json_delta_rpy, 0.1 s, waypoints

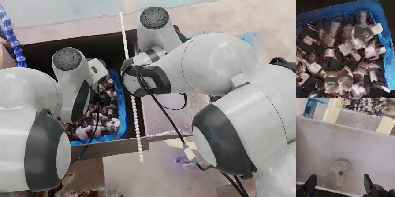R 524 -73 744, 2 -2 -100, -98 -20 -2, 89. L 459 152 699, 0 0 -100, -25 -97 0, 90. Camera 58 13 1855, 32 -5 -95, -14 -99 0

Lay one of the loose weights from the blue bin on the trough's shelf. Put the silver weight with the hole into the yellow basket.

{"right": {"position": {"x": -1.7, "y": 5.4, "z": -3.0}, "rotation": {"roll": 1.1, "pitch": 1.0, "yaw": -1.3}}, "left": {"position": {"x": -0.3, "y": 0.0, "z": 1.0}, "rotation": {"roll": 0.0, "pitch": -0.1, "yaw": 0.0}}}
